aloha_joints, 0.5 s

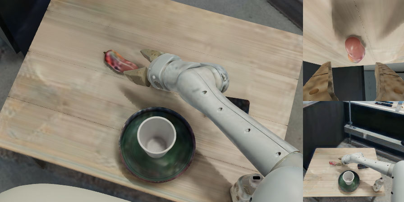R joints -15 67 67 73 -33 30 -214, 664 136 68, 27 71 -65, -93 36 1, 71. Camera 128 -57 1289, 34 9 -94, 26 -96 0
[-0.264, 1.166, 1.173, 1.274, -0.574, 0.530, -3.732, 0.44]

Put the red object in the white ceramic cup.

[-0.257, 1.198, 1.171, 1.267, -0.588, 0.508, -3.751, 0.43]
